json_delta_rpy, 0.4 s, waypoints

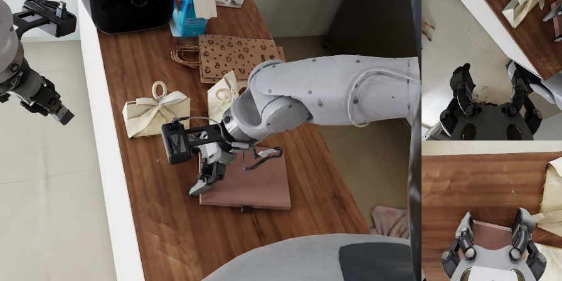R 404 51 13, -7 50 -86, 99 14 0, 89. L 440 297 170, 31 -21 -93, -57 -82 0, 86. Camera -1 194 704, 55 -23 -80, -14 -97 19

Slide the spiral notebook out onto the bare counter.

{"right": {"position": {"x": -31.4, "y": -54.6, "z": -0.7}, "rotation": {"roll": 0.1, "pitch": -0.2, "yaw": 11.9}, "grip": 0.75}, "left": {"position": {"x": 0.0, "y": 0.2, "z": -0.1}, "grip": 0.72}}
